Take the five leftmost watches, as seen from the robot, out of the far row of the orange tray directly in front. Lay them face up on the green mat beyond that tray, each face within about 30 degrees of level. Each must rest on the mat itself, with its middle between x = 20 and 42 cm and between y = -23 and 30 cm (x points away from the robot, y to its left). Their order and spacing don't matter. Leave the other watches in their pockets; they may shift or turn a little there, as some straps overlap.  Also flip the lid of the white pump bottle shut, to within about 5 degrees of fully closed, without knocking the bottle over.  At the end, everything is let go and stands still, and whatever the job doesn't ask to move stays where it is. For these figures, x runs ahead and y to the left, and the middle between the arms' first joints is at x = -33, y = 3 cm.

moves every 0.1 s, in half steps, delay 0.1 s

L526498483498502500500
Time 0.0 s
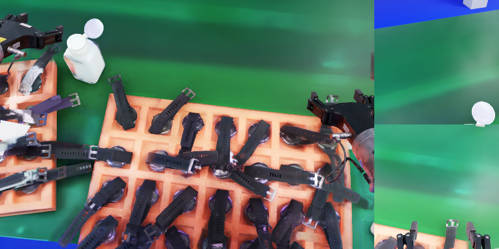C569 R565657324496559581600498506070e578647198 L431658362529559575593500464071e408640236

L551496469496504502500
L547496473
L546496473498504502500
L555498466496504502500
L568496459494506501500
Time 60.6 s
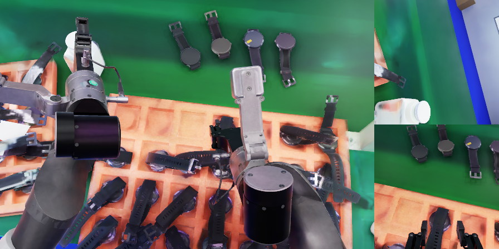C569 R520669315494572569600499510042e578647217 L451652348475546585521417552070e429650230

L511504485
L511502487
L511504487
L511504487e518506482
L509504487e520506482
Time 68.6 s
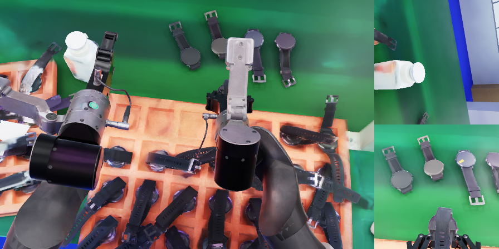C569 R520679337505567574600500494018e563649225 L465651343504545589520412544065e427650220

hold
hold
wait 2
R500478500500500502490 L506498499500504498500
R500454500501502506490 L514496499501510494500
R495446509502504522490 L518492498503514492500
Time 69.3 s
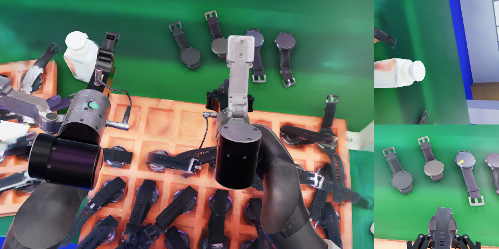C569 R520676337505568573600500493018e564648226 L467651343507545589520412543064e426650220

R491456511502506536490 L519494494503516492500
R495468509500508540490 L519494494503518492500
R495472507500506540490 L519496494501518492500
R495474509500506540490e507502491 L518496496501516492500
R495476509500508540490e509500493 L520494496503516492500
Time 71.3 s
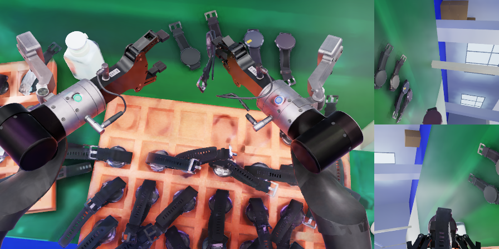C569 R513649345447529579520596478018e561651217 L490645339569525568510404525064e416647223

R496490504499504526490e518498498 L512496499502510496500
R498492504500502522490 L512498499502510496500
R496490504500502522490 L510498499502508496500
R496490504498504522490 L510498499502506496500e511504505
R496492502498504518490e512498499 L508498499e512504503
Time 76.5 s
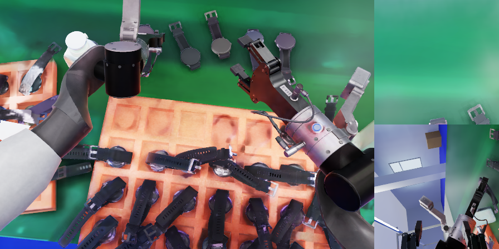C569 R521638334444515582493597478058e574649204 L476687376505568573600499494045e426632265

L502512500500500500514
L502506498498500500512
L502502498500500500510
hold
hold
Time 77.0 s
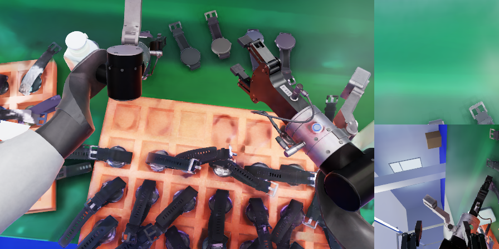C569 R521638334444515582493597478058e574649204 L476689376504568573600500494055e427632265

hold
hold
L501480488
L500458478
L497444466
L496444458e477518468
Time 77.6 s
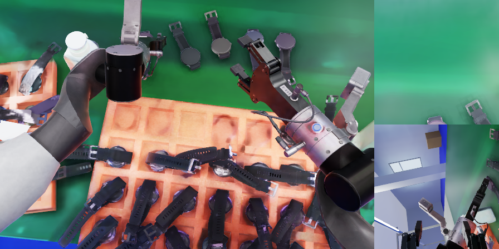C569 R521638334444515582493597478058e574649204 L476684373504568573600500495055e424633263

L499464470e489516475
L499474468
L494474462
L496476464
L497482474
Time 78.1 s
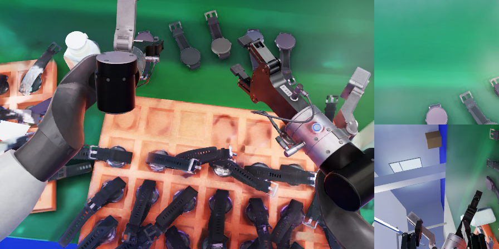C569 R521638334444515582493597478058e574649204 L476675364504568573600500495055e420636257

L498486478
L498488480
L498492482
L497492486
L497492488
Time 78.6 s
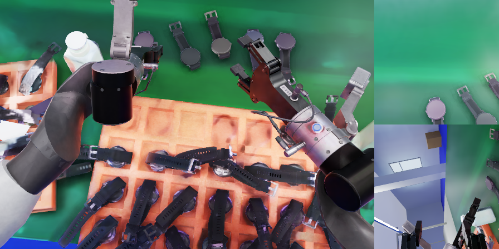C569 R521638334444515582493597478058e574649204 L475671359504568573600500494055e418637254

L497492488
L497494488
L497496490
L497498494
hold
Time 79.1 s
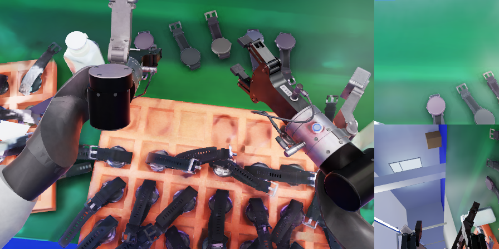C569 R521638334444515582493597478058e574649204 L475669356504568573600500494055e417637253

hold
hold
hold
hold
hold
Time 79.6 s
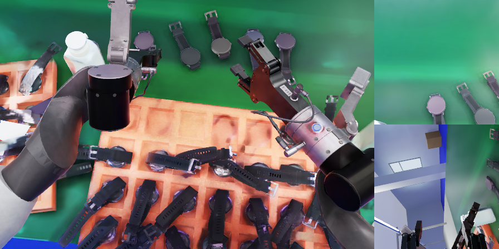C569 R521638334444515582493597478058e574649204 L475669356504568573600500494055e417638253

hold
hold
hold
hold
hold
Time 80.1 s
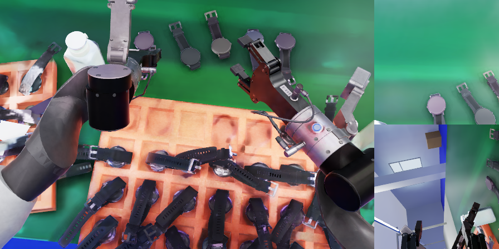C569 R521638334444515582493597478058e574649204 L475670356504568573600500494055e417638253

hold
hold
hold
hold
hold
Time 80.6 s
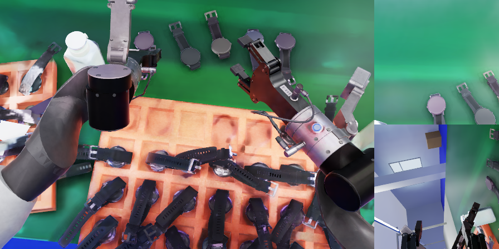C569 R521638334444515582493597478058e574649204 L475670356504568573600500494055e417638253

done
